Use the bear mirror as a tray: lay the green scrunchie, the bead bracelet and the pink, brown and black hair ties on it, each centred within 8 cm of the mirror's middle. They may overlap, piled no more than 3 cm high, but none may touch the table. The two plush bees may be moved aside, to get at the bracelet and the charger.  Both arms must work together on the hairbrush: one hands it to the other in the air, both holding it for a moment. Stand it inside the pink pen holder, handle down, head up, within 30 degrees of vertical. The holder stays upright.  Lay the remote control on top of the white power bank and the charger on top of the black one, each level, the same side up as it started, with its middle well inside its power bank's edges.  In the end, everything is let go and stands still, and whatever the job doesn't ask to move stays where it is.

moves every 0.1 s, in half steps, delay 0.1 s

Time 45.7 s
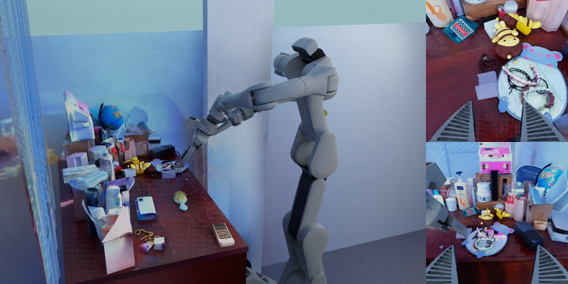C520 R492669767412537469467501595118e652626800 L462693716443582498498501600074e546582651

L520470374501464504500
L528480371501464502500e525436477
L529482372500464503500e525442480
L528478378500466503500
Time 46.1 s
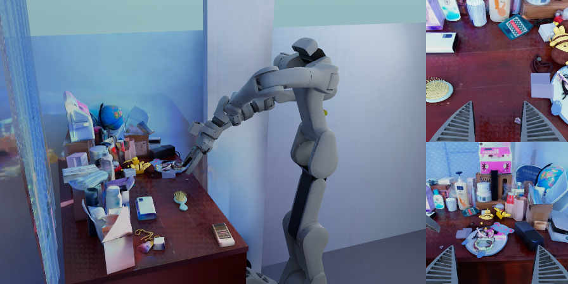C520 R492669767412537469467501595118e652626800 L468691690445582484472501596074e550569646

L534486379501466502500
L542494372500464500500e529470469
L543494374500464500500e530470474
L539490382500464503500
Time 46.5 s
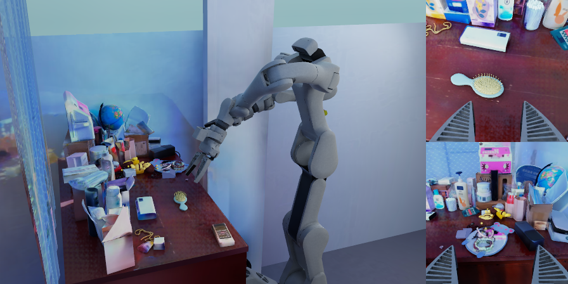C520 R492669767412537469467501595118e652626800 L476690665451582470449501586074e556564640

L544494381501460504500
L550500379501454504500
L550500379501454504500e519488485
L549500382501456504500
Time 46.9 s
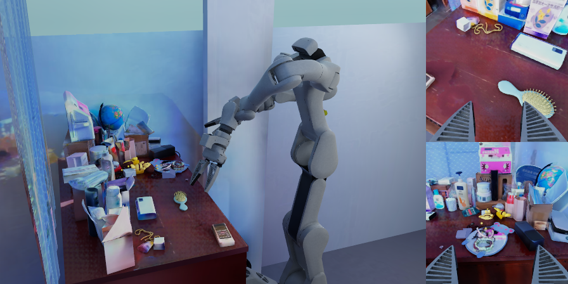C520 R492669767412537469467501595118e652626800 L486690640460581457426499567074e561561634

L546498384501456504500
L554504381501454502500
L558508377501454502500
L555508383500458503500
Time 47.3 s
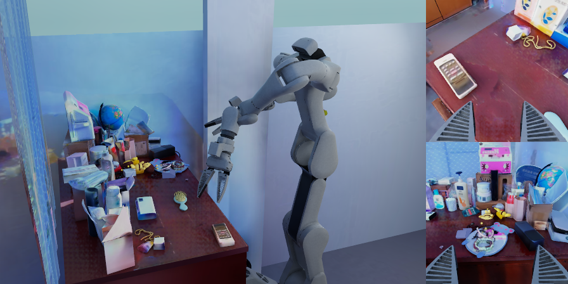C520 R492669767412537469467501595118e652626800 L496691617473581447409497541074e565562630

L554508388500460503500
L546508407501466502500
L542508424501472502500
L532508447501480502500
